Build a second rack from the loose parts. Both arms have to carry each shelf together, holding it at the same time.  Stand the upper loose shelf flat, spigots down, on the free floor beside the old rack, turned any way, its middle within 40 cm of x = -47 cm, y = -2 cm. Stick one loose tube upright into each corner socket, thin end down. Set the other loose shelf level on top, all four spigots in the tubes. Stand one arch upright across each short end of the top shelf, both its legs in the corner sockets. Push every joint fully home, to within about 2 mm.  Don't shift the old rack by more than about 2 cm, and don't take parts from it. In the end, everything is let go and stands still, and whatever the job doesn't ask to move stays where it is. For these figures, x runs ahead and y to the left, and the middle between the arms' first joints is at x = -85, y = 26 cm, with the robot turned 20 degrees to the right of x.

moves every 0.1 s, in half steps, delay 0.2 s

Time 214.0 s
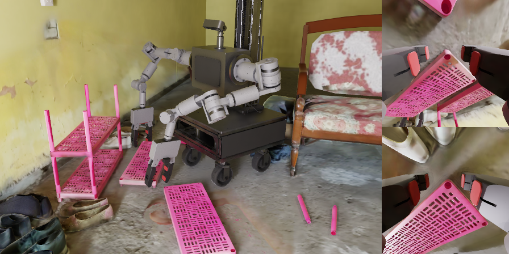C520 R406751848493600501575504566106e438589887 L451749695475597505424483438106e528608654

R499460502 L498460499
R499460502 L498460499
R499460502 L497460501
R499460504 L497460501
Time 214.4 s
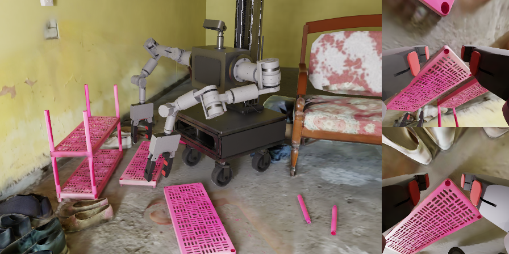C520 R406742849493600501576504565106e439583888 L451740696475597505424483438106e527602651

R499478502 L497476501
R499494502 L498494499e501502490
Le503506490
hold
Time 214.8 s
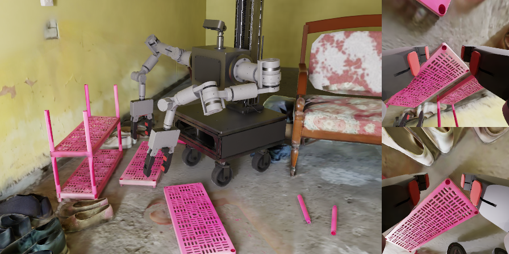C520 R405736849493600501576504565106e441578889 L450734696474596505424483438106e526597650

hold
hold
L502500494503496499500e502500488
L511504478506486496500e506502475
L524508457509472490500e509506459
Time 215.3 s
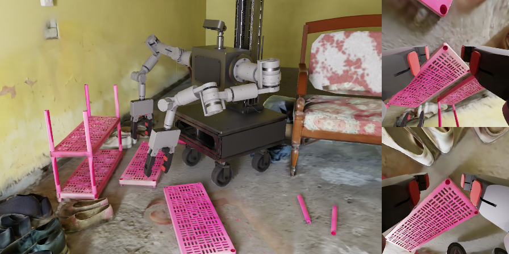C520 R405736849493600501576504565106e441578889 L451734696475597505423483438106e527598649

L539512439515458486500e517508442
L551512426519444481500e524512428
L562510413520434477500e534516416
L576508409523426474500e545518407
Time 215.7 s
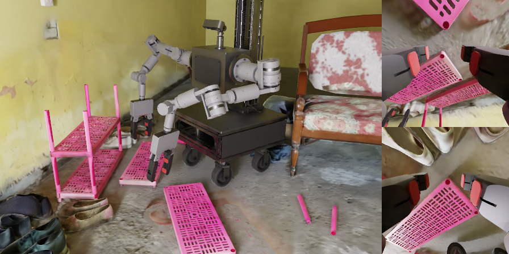C520 R405736849493600501576504565106e441578889 L456736685480598508440494420106e529599639

L586504404526418471500e558520399
L593498402527410469500e574520396
L599490402528406467500e587518396
L602480405528404465500e600516400
